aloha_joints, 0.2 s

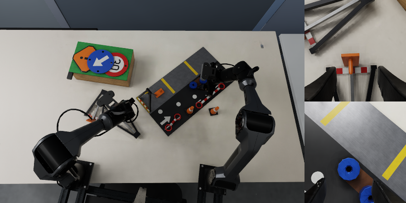R joints -5 122 -87 33 59 -106, 437 -247 59, 9 52 -85, 99 -16 1, 58. L joints -38 103 -61 27 55 -106, 273 140 79, 29 27 -92, 71 -70 2, 54. Camera 43 -14 970, 30 0 -95, 4 -100 1
[-0.664, 1.806, -1.060, 0.467, 0.968, -1.844, 0.54, -0.091, 2.138, -1.522, 0.582, 1.030, -1.847, 0.58]

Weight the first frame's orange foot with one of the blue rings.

[-0.663, 1.813, -1.042, 0.479, 0.979, -1.876, 0.55, -0.093, 2.159, -1.550, 0.580, 1.059, -1.863, 0.58]
